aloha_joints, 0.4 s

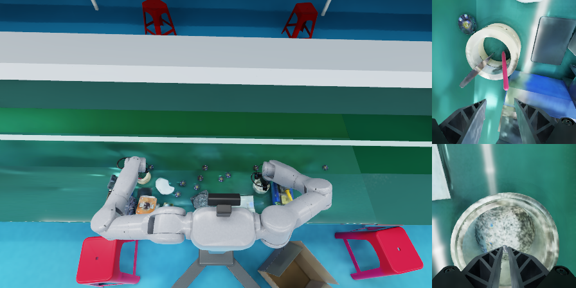R joints -27 -33 -18 -87 18 33 40, 337 -292 54, 0 -1 -100, 99 -14 0, 5. L joints -91 20 108 -92 35 21 -68, 352 520 168, 16 34 -93, -97 -10 -20, 30. Camera -119 41 1436, 48 -2 -88, 0 -100 2
[-1.591, 0.353, 1.879, -1.613, 0.618, 0.364, -1.194, 0.36, -0.470, -0.569, -0.311, -1.524, 0.306, 0.583, 0.691, 0.06]

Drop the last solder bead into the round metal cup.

[-1.591, 0.353, 1.879, -1.613, 0.618, 0.364, -1.194, 0.36, -0.477, -0.579, -0.308, -1.514, 0.311, 0.580, 0.684, 0.00]
